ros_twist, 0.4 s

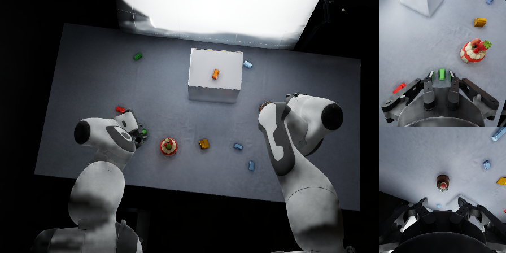R 738 -203 135, 35 24 -91, -57 82 0, 85. L 604 277 25, 23 -36 -90, -85 -53 0, 42. Camera 366 62 1308, 21 3 -98, 11 -99 0

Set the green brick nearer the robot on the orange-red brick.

right_twist: {linear: {x: 0.002, y: -0.001, z: -0.001}, angular: {x: 0.00, y: 0.00, z: 0.00}}
right_gripper: {position: 0.085}
left_twist: {linear: {x: -0.001, y: 0.000, z: -0.001}, angular: {x: 0.00, y: 0.00, z: 0.00}}
left_gripper: {position: 0.002}
